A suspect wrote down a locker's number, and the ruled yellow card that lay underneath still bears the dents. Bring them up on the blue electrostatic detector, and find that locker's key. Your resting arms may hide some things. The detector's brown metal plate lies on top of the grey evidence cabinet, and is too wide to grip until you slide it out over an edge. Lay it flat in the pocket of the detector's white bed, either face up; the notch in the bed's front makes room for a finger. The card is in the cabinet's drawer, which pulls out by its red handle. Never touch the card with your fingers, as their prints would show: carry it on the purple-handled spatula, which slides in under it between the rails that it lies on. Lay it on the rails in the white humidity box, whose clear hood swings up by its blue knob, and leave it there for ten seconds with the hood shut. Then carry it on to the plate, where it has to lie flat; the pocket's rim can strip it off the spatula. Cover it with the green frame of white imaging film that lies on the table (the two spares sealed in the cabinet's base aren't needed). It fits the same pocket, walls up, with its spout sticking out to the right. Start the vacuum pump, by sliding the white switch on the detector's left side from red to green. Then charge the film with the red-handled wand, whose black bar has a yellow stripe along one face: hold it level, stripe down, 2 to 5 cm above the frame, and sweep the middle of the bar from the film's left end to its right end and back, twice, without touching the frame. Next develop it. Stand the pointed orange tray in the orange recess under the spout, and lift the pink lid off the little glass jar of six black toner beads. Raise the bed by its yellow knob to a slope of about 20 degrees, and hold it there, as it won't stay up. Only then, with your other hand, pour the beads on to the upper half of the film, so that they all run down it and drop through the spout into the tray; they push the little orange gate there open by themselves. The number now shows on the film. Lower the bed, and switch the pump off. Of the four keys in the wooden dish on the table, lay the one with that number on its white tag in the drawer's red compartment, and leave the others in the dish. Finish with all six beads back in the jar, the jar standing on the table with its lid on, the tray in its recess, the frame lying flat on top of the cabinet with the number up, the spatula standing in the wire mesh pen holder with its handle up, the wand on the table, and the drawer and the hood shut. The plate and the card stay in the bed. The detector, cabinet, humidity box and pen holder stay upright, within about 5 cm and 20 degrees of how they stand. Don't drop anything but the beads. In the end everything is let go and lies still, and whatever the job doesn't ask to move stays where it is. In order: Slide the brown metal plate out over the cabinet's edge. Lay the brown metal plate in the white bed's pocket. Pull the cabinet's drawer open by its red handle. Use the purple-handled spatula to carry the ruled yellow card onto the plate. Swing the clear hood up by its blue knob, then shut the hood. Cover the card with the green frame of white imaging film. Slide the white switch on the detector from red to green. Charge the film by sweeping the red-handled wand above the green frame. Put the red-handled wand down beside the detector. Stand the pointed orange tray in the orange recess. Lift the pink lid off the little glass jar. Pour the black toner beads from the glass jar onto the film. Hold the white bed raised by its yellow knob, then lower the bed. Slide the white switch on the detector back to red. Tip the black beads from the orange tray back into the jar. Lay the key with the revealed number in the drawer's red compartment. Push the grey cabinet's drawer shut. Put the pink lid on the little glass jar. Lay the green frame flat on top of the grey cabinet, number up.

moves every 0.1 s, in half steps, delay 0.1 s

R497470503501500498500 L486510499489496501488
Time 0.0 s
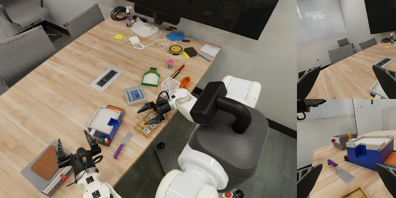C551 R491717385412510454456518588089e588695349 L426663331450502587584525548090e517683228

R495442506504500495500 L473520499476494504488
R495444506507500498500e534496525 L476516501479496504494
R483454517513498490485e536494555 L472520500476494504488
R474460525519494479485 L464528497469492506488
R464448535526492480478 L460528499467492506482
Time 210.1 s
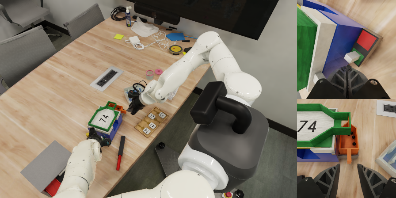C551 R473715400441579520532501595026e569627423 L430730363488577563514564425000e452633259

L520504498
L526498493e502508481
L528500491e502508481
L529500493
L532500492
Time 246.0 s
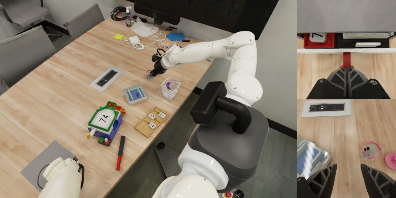C551 R507710466452582532556501583038e603624419 L411722304474595517556500583000e459613239

R528500545500504500500 L484498513
R533502555500504500500 L486500511
R541502567500508500500 L483500512
R530502542 L488500508
R529512541500506497500 L496498505
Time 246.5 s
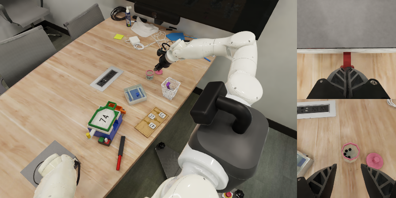C551 R515710479454582534560501580038e603624419 L406722307473595517556501583000e457614243

R532524549498508499500 L497498503
R536526555500508500500 L497498503
R526518534 L497498503
R520520526500506497500 L499498504
R515526525500508497500 L497498503
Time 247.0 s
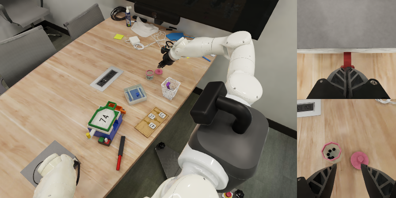C551 R521714490456582536564501577038e600624420 L406722307474595517556500583000e457614243

R515526523500506500500 L497498503
R513522518500504500500 L497498503
R511518514
R508514512500502500500
R508512509
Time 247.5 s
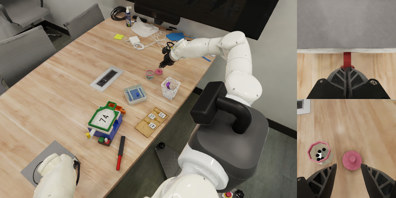C551 R524719495458583538567500574038e596625421 L406722307474595517556500583000e457614243

R508510506498502499500
R505508507
R505508507500502500500
R506510505e500510500
R506508505500502500500
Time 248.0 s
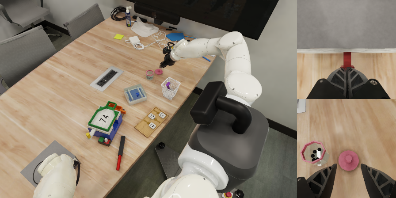C551 R525721497459583538568500573038e594626421 L406722307474595517556500583000e457614243

R505504504
R503502503
hold
hold
hold
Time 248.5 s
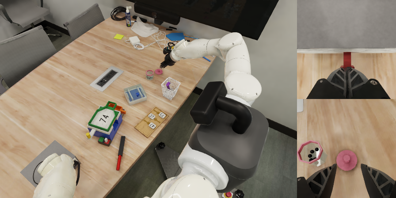C551 R526722498459583539569500572038e593627422 L406722307474595517556500583000e457614243

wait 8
R490524510 L527490496500500500514
R478548521 L554482490502498501506
R487540513 L549490491
R497528510 L550496505500498500500
R493526515 L560490515500496503505
R486534514 L578488524503496503506
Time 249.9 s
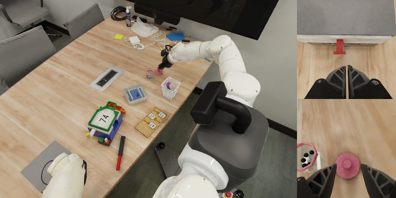C551 R522729501459583539569501572038e585631423 L415719307471594517553501585003e459614237

R495522509 L550492515502498501505
R497518507 L546490522502498501505e498510499
R493520512 L550484533501494506505e494510508
R488524511 L564486542502496504500
R497514507501502498461 L555486550502498504506
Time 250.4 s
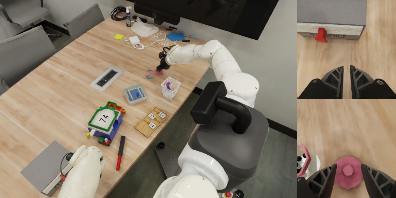C551 R519735503459583538569501572038e577637422 L428715314465592518549502587011e459614238

R502504504501502498461 L546486555502496504506
R502500501500500500476 L542484560503496505500
R500500500500500500484 L529492534
R502500501500500500484 L528492535500498503505
R502500501500500500484 L532488546502494504505
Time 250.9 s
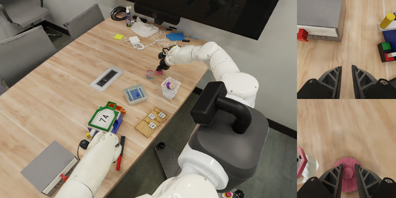C551 R519736504460583539569500572016e575638422 L437711326460590519544501590018e455613248

L538484561502496504500e484512561
L525492536e491514537
R500482500 L520492542502498504500
R500466500 L520488552502494507500
R500456503 L525486564503496505500
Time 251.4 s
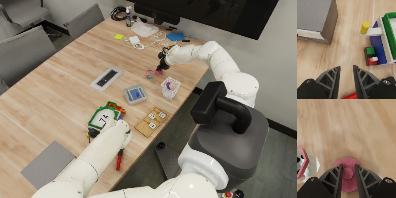C551 R519734504460583538569500572016e576637422 L442707339455587519540501592021e452614261

R499474502 L510486564502496504505
R499490502 L498488566502496504505
L493488563502496504500
L497494539
L496496530500496503500
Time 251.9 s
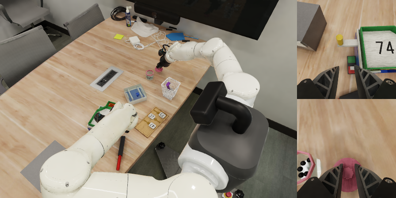C551 R519730504459583539569500572016e578634423 L444703356451585519536500593026e452614277

L495498529
L496496530500498503500
L495498522
L496500517
L497500513
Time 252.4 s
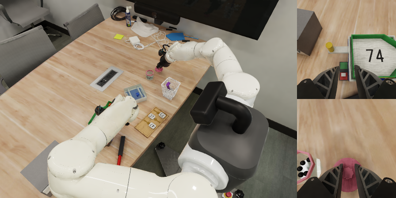C551 R519730504460583539569500572016e578634423 L442701363448583519534500594026e454614284

L500500510500498500500
L499502507e506490515
L499502507e506488515
L495500506
L496502505499500502500
